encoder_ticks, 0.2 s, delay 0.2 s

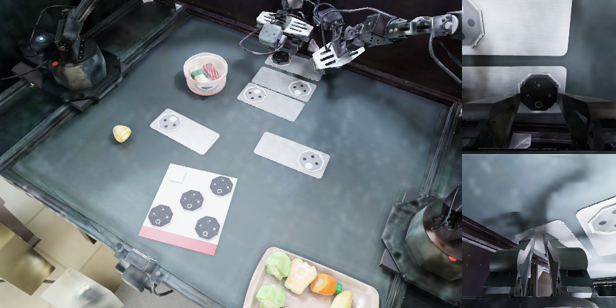R joints -47 28 10 26 21 -37, 370 -67 16, 28 48 -83, -86 51 0, 10. L joints 41 46 -31 0 74 127, 363 48 21, 1 -1 -100, -5 100 -1, 45. Camera -434 -263 683, 51 31 -81, 52 -86 0
1511,2363,2157,2348,2291,1622,10,2513,2576,1692,2046,2888,3489,45

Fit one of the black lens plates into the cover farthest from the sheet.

1511,2364,2161,2347,2292,1622,10,2514,2577,1702,2046,2881,3492,41
